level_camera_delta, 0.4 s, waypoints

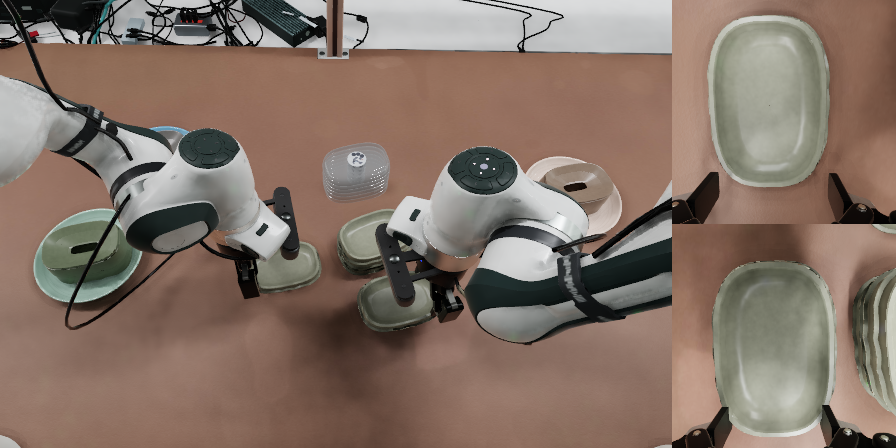R 169 740 303, 1 100 1, -24 -1 97, 75. L -149 781 361, 1 100 0, 20 0 -98, 88. Camera 802, 1 86 51, 100 -1 0

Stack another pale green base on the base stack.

R483468560499492501490 L507511506499499501500
